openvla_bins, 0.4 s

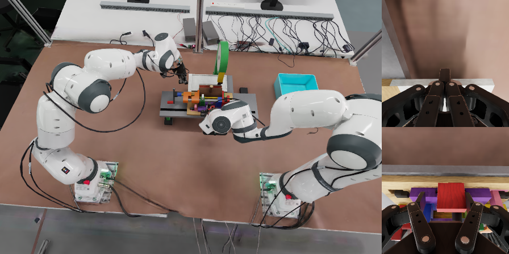R 121 -88 1070, 1 -23 97, -100 -2 0, 64. L -29 -278 1187, 31 40 86, 5 -91 41, 1. Camera 1113, 1 -41 -91

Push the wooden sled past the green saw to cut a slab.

141 128 128 128 128 128 186 142 128 128 128 128 128 1
